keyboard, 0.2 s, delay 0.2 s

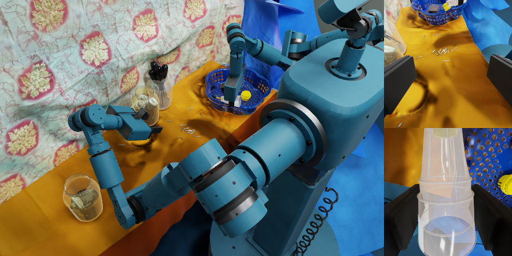R 174 902 1027, 5 99 14, 37 -15 92, 41. L -144 811 801, 60 58 55, 64 6 -76, 72. Camera 1022, 0 72 69, 100 0 0

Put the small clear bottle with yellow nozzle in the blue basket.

R> d1 f34 w34 k2 e3 j1 x11
